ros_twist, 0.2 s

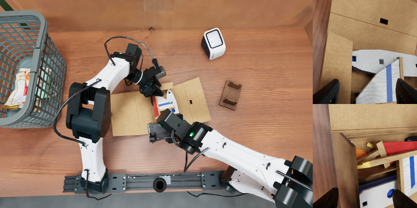R 219 -24 70, 40 22 -89, 90 8 43, 54. L 371 8 79, -19 -75 -64, -90 -13 42, 55. Camera 60 30 793, 33 -1 -95, -3 -100 0

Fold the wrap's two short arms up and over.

right_twist: {linear: {x: 0.000, y: 0.000, z: 0.000}, angular: {x: 0.00, y: 0.00, z: 0.00}}
right_gripper: {position: 0.054}
left_twist: {linear: {x: -0.001, y: 0.000, z: 0.008}, angular: {x: 0.00, y: 0.00, z: 0.00}}
left_gripper: {position: 0.055}
